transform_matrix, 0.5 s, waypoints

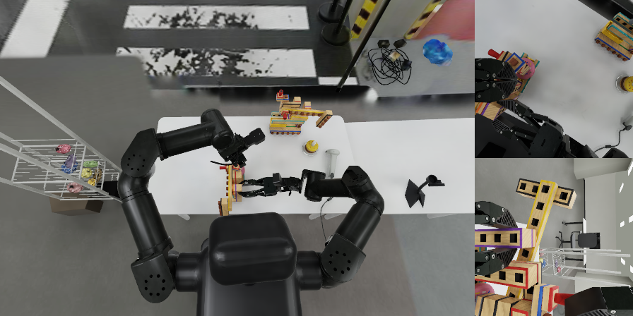R 327 10 222, 0 97 -25, 100 0 -1, 31. L 419 1 335, 11 -20 -97, -88 -47 0, 0. Camera 47 22 1337, 37 0 -93, -2 -100 -1
right matrix: 0.011 1.000 -0.005 0.327 0.254 0.002 0.967 0.010 0.967 -0.012 -0.254 0.222; gripper: 0.031
left matrix: 0.458 -0.882 0.108 0.419 -0.860 -0.470 -0.197 0.001 0.225 -0.003 -0.974 0.335; gripper: 0.000

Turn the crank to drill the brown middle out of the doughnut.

right matrix: 0.012 1.000 -0.004 0.327 0.255 0.001 0.967 0.010 0.967 -0.012 -0.255 0.222; gripper: 0.000
left matrix: 0.456 -0.884 0.106 0.419 -0.862 -0.468 -0.194 0.023 0.221 -0.003 -0.975 0.334
